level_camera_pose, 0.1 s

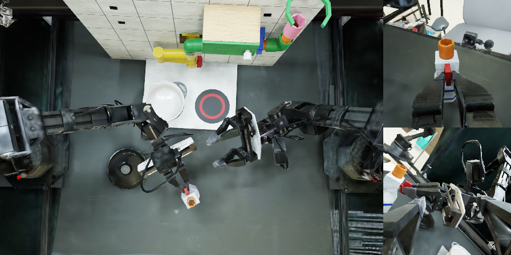R 47 753 8, -86 -18 -48, -23 -70 68, 68. L -25 821 -79, 44 32 -84, -89 -2 -46, 6. Camera 949, -1 100 9, 100 1 0
R512688252414482452477430568068 L494705230544532416411498454006

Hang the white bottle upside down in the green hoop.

R511688252414482452477430568068 L490693229539546420410502457000
